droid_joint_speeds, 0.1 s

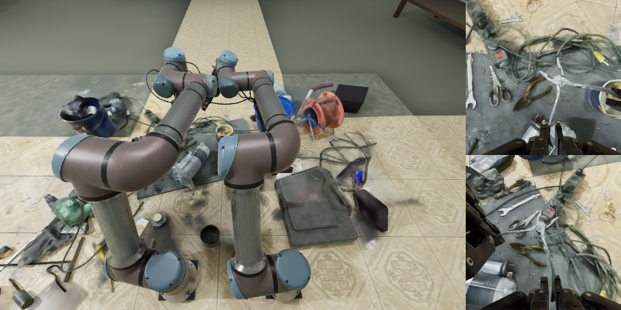R joints 97 -56 58 -103 -65 115, 739 128 291, 12 43 -90, 97 -26 0, 9. L joints 78 -71 73 -100 -87 -202, 680 207 303, 12 3 -99, 19 -98 0, 10. Camera -124 -8 948, 63 -1 -77, -1 -100 0

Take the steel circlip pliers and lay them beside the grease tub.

[0.00, 0.00, 0.00, 0.00, 0.00, 0.00, 1.00, 0.00, 0.00, 0.00, 0.00, 0.00, 0.00, 0.66]
